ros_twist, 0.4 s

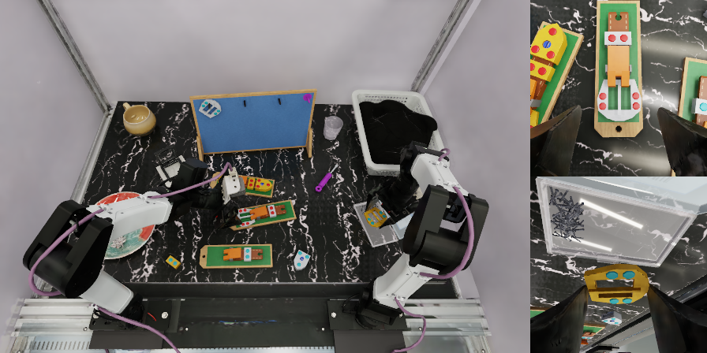R 261 -370 72, -5 2 -100, -87 -50 3, 57. L 278 42 78, 17 -82 -54, -98 -20 0, 77. Camera -124 -21 889, 54 -2 -84, 0 -100 2

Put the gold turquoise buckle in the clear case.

right_twist: {linear: {x: -0.035, y: -0.026, z: -0.037}, angular: {x: 0.03, y: 0.07, z: -0.31}}
right_gripper: {position: 0.046}
left_twist: {linear: {x: 0.000, y: 0.000, z: 0.000}, angular: {x: 0.00, y: 0.00, z: 0.00}}
left_gripper: {position: 0.078}
